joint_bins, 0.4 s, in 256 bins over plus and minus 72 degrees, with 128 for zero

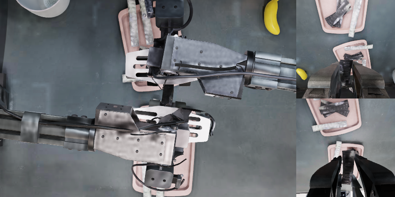R joints -9 18 -15 -1 87 81, 69 -29 180, 0 -1 -100, 0 -100 1, 21. L joints -5 28 -27 16 89 88, 9 -25 172, 27 -1 -96, 9 100 1, 19. Camera -8 -11 854, 5 3 -100, 2 -100 -3

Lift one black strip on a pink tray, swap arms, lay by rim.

128 128 128 128 127 128 172 128 128 128 128 127 128 59
